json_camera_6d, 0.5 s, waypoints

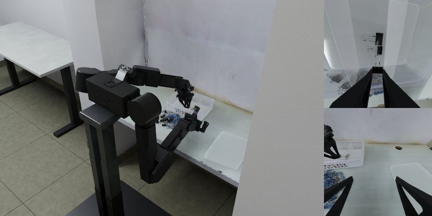R 228 78 1823, 61 -10 79, 76 36 -54, 99. L 166 -12 2053, 18 84 52, 82 16 -54, 24. Camera 1214, 0 -83 -56
{"right": {"position": [0.228, 0.078, 1.823], "rotation": [0.228, -0.927, -0.297, 0.763, 0.360, -0.537], "gripper": 0.099}, "left": {"position": [0.166, -0.012, 2.053], "rotation": [0.537, -0.525, 0.660, 0.824, 0.162, -0.542], "gripper": 0.024}}

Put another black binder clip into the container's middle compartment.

{"right": {"position": [0.228, 0.078, 1.823], "rotation": [0.228, -0.927, -0.297, 0.763, 0.360, -0.537], "gripper": 0.099}, "left": {"position": [0.173, -0.003, 2.066], "rotation": [0.527, -0.529, 0.665, 0.833, 0.165, -0.528], "gripper": 0.000}}
